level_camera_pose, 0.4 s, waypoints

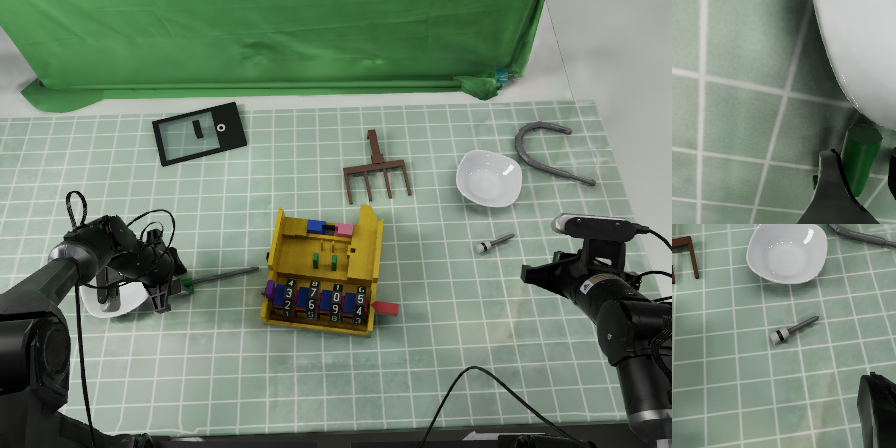R 324 657 262, 7 77 64, 100 -3 -8, 0. L -282 841 293, 19 98 6, -24 -1 97, 33. Camera 860, 0 90 44, 100 0 0
R581664316507577564600497492000 L429710323519598506476499597033

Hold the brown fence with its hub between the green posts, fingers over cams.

L430711323519598506476499597029
